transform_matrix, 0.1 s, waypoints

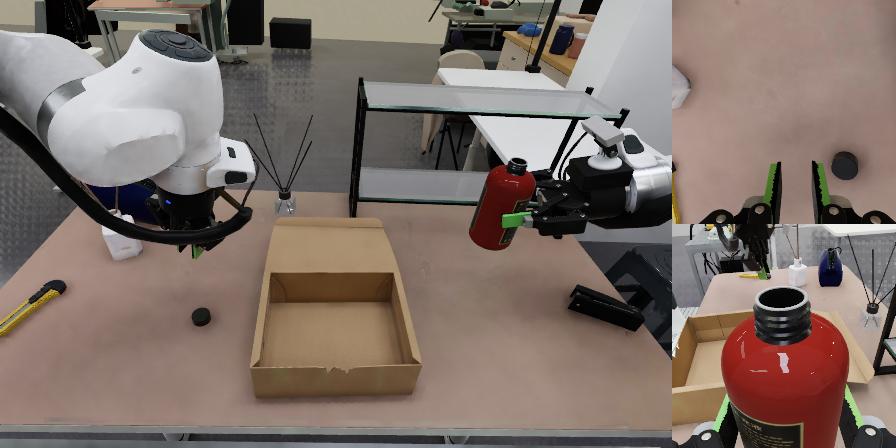R 421 -261 221, 8 96 -26, 100 -8 0, 70. L 403 244 132, 19 21 -96, -33 -91 -27, 25. Camera -54 20 554, 78 -3 -62, 0 -100 4
right matrix: 0.025 0.996 0.081 0.421 0.259 -0.085 0.962 -0.261 0.965 -0.003 -0.261 0.221; gripper: 0.070
left matrix: 0.927 -0.326 0.189 0.403 -0.362 -0.907 0.213 0.244 0.102 -0.266 -0.959 0.132; gripper: 0.025

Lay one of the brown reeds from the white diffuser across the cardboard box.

right matrix: 0.025 0.996 0.083 0.421 0.261 -0.086 0.961 -0.262 0.965 -0.003 -0.262 0.221; gripper: 0.029
left matrix: 0.956 -0.049 0.291 0.427 -0.150 -0.930 0.335 0.255 0.254 -0.364 -0.896 0.164; gripper: 0.024
